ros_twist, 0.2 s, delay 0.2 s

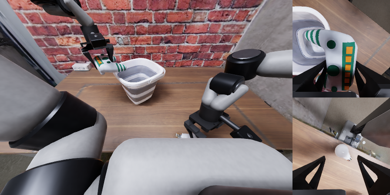R 191 -154 107, -23 -13 -96, -47 88 0, 89. L 440 246 248, -18 -13 -97, -54 84 -1, 66. Base. Camera 63 57 432, 69 -1 -73, 0 -100 1

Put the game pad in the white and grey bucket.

right_twist: {linear: {x: 0.006, y: 0.001, z: 0.004}, angular: {x: 0.00, y: -0.02, z: 0.00}}
right_gripper: {position: 0.089}
left_twist: {linear: {x: 0.031, y: -0.115, z: -0.002}, angular: {x: -0.08, y: 0.07, z: 0.00}}
left_gripper: {position: 0.060}
cmd_vel: {linear: {x: 0.000, y: 0.000}, angular: {z: 0.00}}
